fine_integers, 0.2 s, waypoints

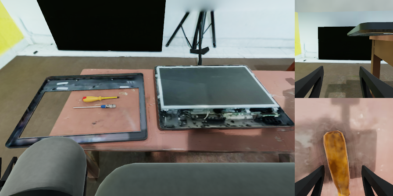R 486 -669 27, 38 -13 -92, 7 -98 17, 53. L 246 560 -56, 94 4 32, 5 -100 -1, 51. Base. Camera 63 61 482, 67 -1 -74, 0 -100 1
48562,-66859,2652,29318,1499,5760,5275,24643,55969,-5590,-17992,-327,-25175,5103,0,0,0

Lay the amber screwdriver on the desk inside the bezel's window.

48662,-66763,2228,29303,1540,5762,5400,24639,55969,-5593,-18007,-331,-25172,5193,0,0,1
